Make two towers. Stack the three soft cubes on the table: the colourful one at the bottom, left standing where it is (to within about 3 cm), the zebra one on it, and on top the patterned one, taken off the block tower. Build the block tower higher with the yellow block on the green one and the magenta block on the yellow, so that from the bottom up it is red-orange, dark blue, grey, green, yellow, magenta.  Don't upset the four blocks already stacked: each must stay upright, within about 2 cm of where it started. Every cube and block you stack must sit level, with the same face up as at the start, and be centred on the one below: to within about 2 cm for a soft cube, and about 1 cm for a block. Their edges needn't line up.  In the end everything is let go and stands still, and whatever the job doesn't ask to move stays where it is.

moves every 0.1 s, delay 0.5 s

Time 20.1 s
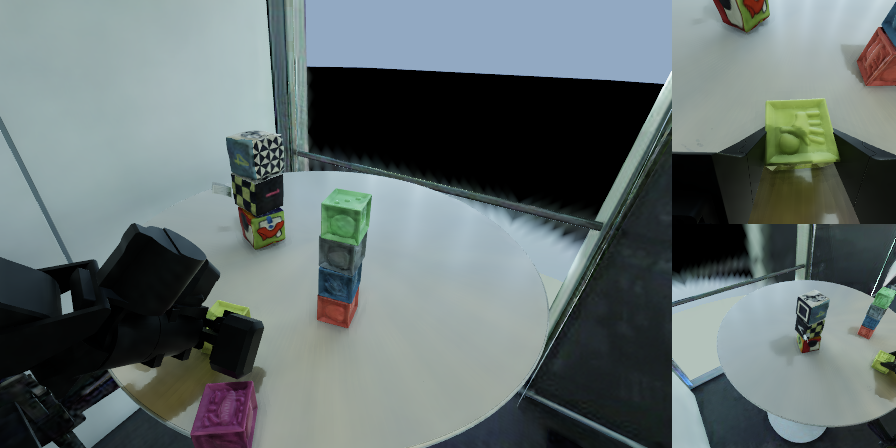C530 R457586329524567570594500467046

R504446500500508501490
R508435502501512500490
R510433502501513500490
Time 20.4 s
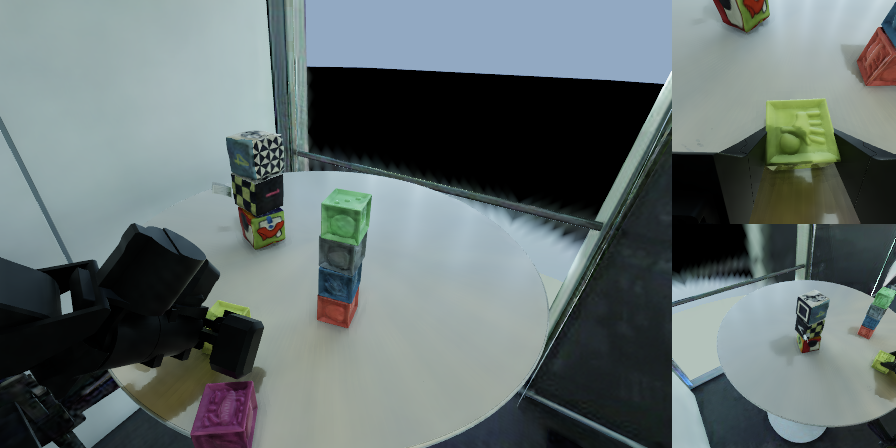C530 R457585329525567570594500467046

R514432503501514500490
R516433503500515501490
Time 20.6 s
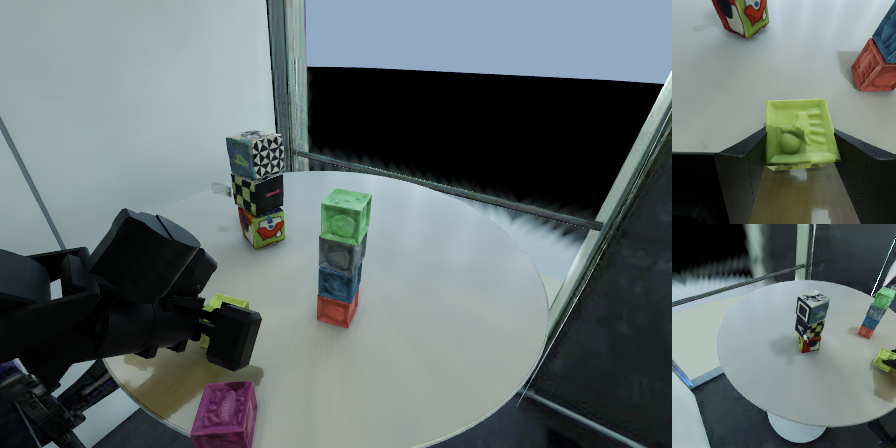C530 R457579329526567569594500465046

R518440504500514501490
R519446505500511500490
